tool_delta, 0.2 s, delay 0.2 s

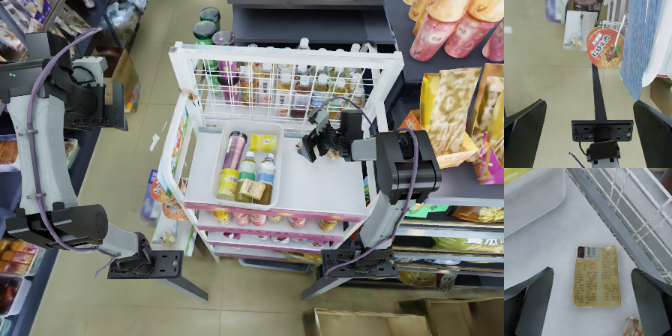R 179 850 560, -67 51 54, 64 2 77, 79. L -366 567 431, 0 88 48, 100 1 -1, 87. Camera 898, -1 88 48, 100 2 0

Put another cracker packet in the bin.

R505500499500506498501 L500500500
